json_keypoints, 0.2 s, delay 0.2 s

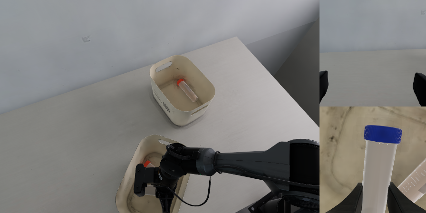R 226 -25 58, -9 20 -98, 85 -49 -18, 29. L 182 295 265, 99 -3 -10, -4 -99 -10, 99. Camera 146 29 754, 44 -25 -86, -49 -87 0
{"right": {"points": [235.9, -49.4, 174.6, 204.7, -12.9, 61.9, 246.6, -37.1, 53.2]}, "left": {"points": [62.5, 299.0, 276.2, 179.3, 235.6, 258.7, 184.6, 354.2, 270.9]}}

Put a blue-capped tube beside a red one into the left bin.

{"right": {"points": [229.6, -28.7, 151.0, 213.0, 5.1, 36.6, 230.2, -4.5, 33.0]}, "left": {"points": [62.6, 299.0, 276.3, 179.3, 235.6, 258.8, 184.6, 354.2, 271.0]}}
